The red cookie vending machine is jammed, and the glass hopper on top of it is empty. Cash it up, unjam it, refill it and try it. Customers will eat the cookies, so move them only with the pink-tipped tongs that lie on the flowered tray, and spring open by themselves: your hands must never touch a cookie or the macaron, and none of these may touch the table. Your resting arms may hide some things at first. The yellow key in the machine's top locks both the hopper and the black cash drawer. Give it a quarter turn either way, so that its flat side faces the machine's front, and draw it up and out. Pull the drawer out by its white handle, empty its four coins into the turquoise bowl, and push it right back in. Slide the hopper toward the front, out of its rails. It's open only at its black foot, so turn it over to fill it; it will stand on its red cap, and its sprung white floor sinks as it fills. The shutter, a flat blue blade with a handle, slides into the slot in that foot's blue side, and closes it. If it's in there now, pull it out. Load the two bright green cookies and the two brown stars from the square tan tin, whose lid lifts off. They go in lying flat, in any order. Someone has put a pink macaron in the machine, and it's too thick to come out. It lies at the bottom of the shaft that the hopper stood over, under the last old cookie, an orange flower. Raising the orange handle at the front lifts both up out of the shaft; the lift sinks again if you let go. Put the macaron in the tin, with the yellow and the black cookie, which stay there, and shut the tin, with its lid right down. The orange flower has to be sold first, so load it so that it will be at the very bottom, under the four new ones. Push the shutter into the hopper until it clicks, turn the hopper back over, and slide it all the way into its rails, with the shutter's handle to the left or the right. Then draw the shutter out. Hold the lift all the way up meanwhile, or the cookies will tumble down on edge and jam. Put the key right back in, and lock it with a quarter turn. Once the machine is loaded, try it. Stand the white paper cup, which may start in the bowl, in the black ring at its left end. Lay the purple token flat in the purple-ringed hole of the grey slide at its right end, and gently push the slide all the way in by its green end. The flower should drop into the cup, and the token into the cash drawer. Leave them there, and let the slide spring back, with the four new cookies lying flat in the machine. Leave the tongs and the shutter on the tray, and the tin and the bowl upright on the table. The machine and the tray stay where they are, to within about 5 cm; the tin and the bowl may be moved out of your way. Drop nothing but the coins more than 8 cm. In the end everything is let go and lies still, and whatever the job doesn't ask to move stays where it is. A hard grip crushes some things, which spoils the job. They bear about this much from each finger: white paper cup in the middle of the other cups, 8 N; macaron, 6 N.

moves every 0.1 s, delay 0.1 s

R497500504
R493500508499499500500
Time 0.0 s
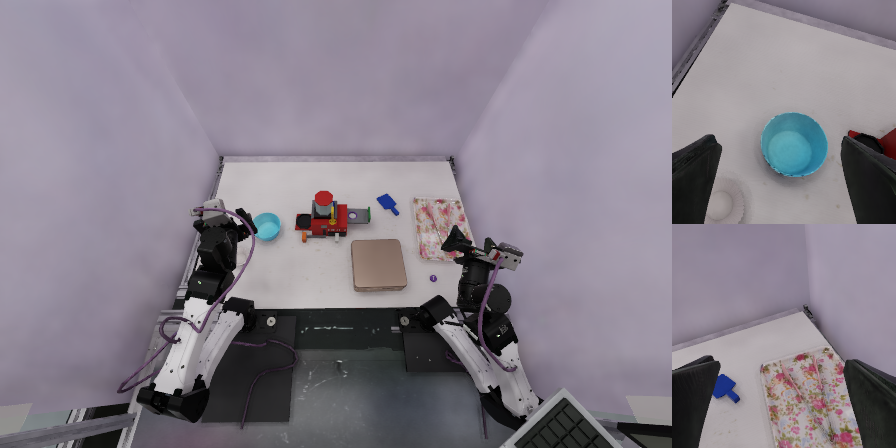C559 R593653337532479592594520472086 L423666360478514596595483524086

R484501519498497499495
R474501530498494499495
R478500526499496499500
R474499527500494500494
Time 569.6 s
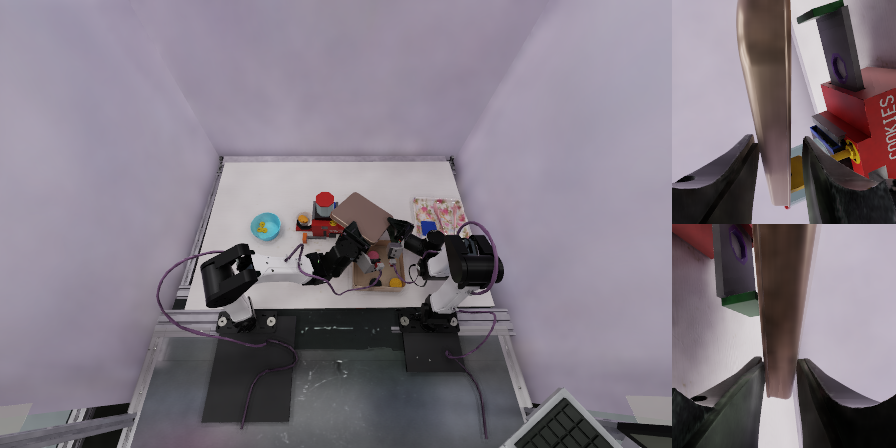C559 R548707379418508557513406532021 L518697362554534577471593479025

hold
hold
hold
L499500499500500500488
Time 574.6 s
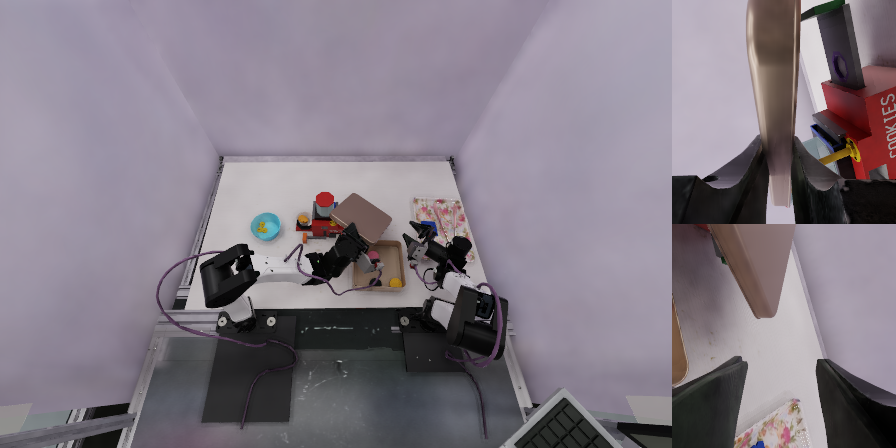C559 R565702369425512565532421551047 L518696362553534577470593479017

R507514484470505516500 L500475500
R508514484470506516500 L502468500502500495490
R507514483470506517500 L503461501505500488490
R505514481470505517500 L503458501507499482490
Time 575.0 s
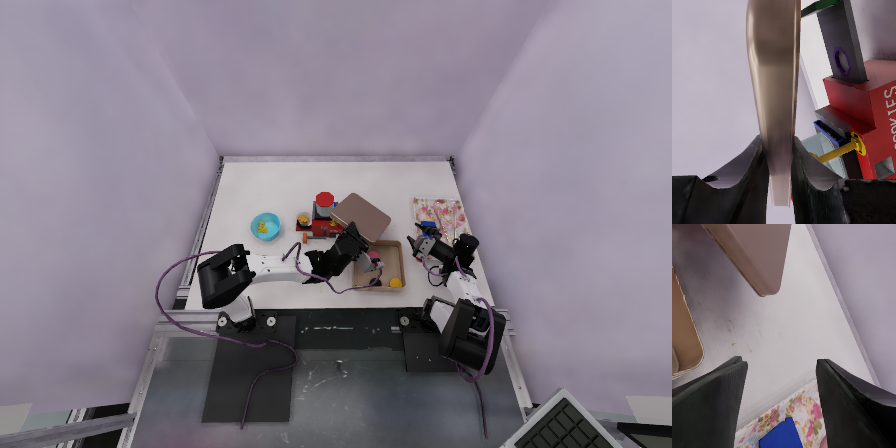C559 R570703367429518568543435562047 L518693362553535577469593478016

R505512481470505518495 L502462501508498480490
R505510481471505518495 L501464501509498478490
R504508480472505518495 L499471500507498481490
R503508479472505518500 L497478498506498485490
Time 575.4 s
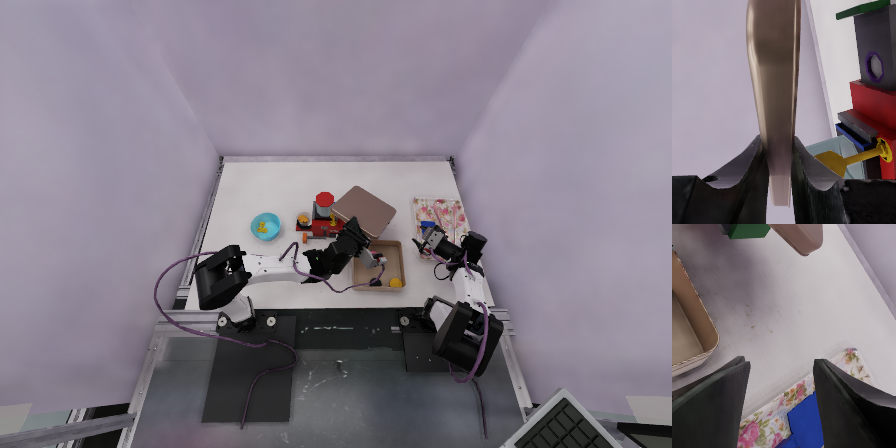C559 R574703364433524570555453569043 L519687363556525579481597483016

R503507479472506519500 L497482498504498489490
R503506479472506519500 L498485498503499491490
R499507481478503515500 L498487497502500492490
R498506483480503514500 L498488497502500493490
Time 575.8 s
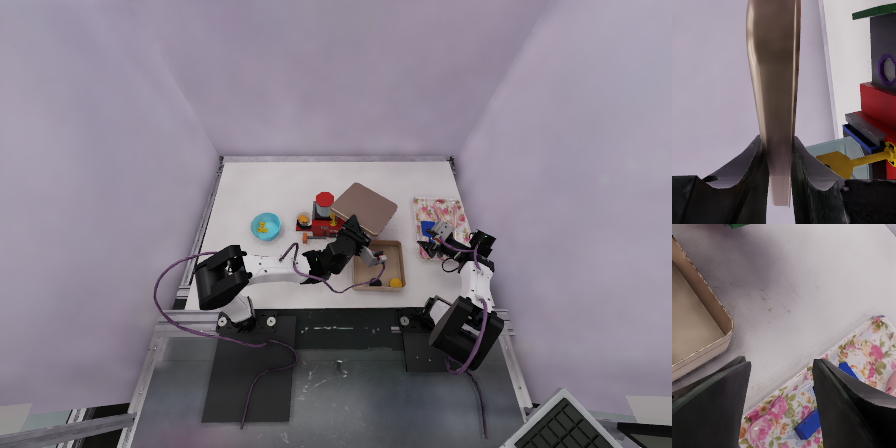C559 R578704361435530570565474572043 L519685364555522580484598484016

R498505484482503513500 L498488497502500493490
R500503486483503513500 L498488497502500493490
R503501488484504511500 L499489497502500493490
R502502489485503511500 L500492497502500495490
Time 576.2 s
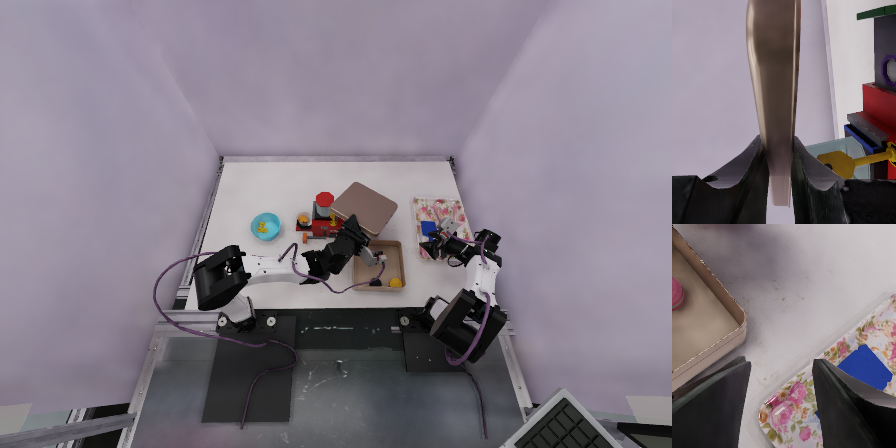C559 R580704359435533568569488571043 L519683363556519581488598485016

R500502489487502509500 L501496498501500497490
R499503491489502508500
R499503492491502507500
R498503493493501506500 L499503500
